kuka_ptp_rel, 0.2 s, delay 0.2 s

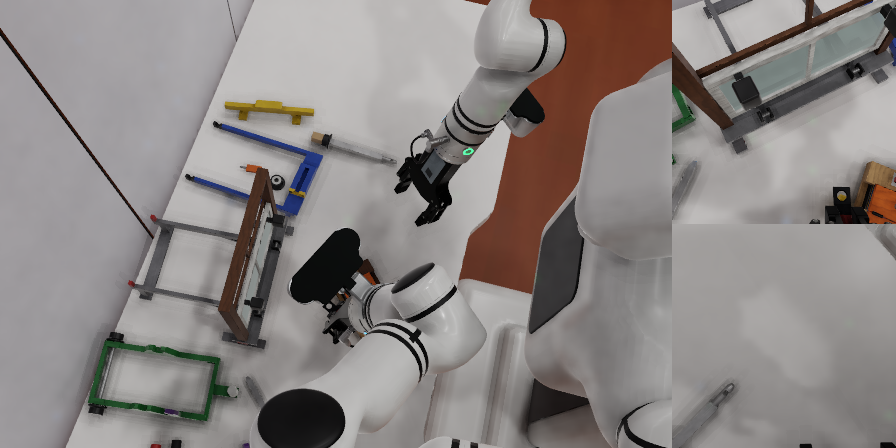R joints 53 73 5 122 -152 49 -112, 229 -146 63, 21 22 -95, -71 70 0, 53. L joints -79 -92 -5 -108 -43 59 78, 285 47 63, 31 -14 -94, -40 -91 0, 13. Camera 227 260 949, 11 -36 -93, -96 -29 0

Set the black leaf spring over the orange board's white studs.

R: GRIP(52.7)
L: PTP_REL {A1 -2.21, A2 -0.02, A3 0.56, A4 -0.21, A5 -0.76, A6 -2.89, A7 4.67}
L: GRIP(0.0)
